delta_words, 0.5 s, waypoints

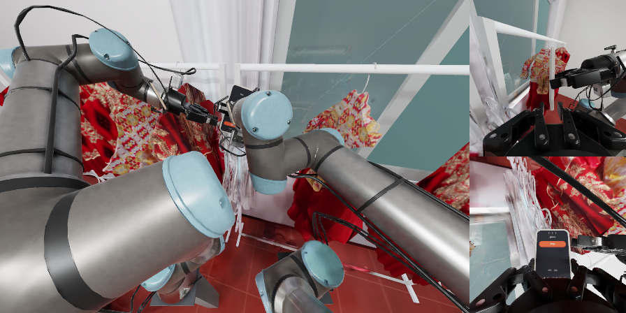R -6 219 489, -18 39 91, -93 -36 -3, 80. L -84 241 478, 87 49 0, 10 -17 -98, 35. Camera 1851, -2 66 75, 100 3 0

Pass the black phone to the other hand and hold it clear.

R left 1 up 1 near 2 tipaway 0 close 41 L right 0 tipaway 0 open 1
